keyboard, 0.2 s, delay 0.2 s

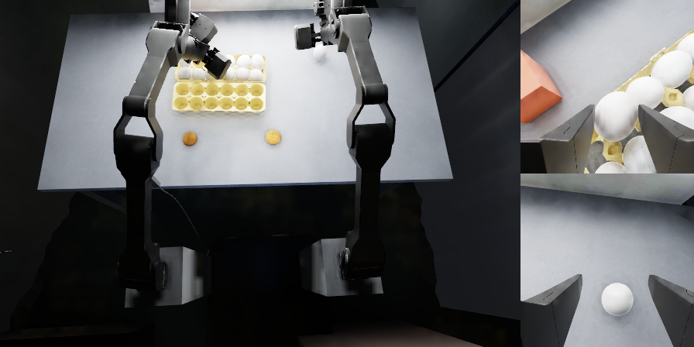R 177 747 656, -10 78 62, 99 0 17, 59. L -139 766 608, 35 78 51, 77 7 -64, 34. Camera 841, 0 95 30, 100 0 0

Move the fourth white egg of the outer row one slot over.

R> x1 L> f6 x5
